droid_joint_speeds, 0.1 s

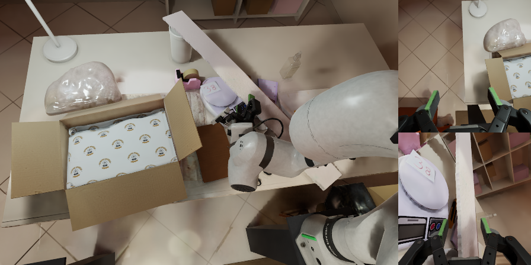R joints 46 21 -3 -147 -115 110 104, 490 -305 111, 92 -31 -24, 8 -44 89, 66. L joints 5 -62 6 -159 2 127 10, 352 541 412, 49 1 -87, 1 -100 0, 91. Camera 109 -14 809, 37 -13 -92, -16 -98 8

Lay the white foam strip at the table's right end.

[-0.03, 0.02, -0.01, 0.02, -0.03, 0.02, 0.00, 0.27, 0.00, 0.00, 0.00, 0.00, 0.00, 0.00, 0.00, 0.00]
